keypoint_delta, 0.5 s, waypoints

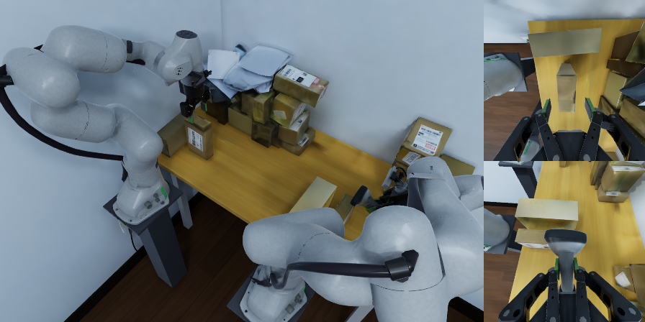R 439 944 616, -51 78 36, 53 -5 85, 32. L -174 892 1007, -1 100 0, 57 0 82, 76. Camera 1113, 0 76 65, 100 0 0

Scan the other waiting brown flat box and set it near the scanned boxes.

R499500500517498527484501473 L495544500501500495502500505
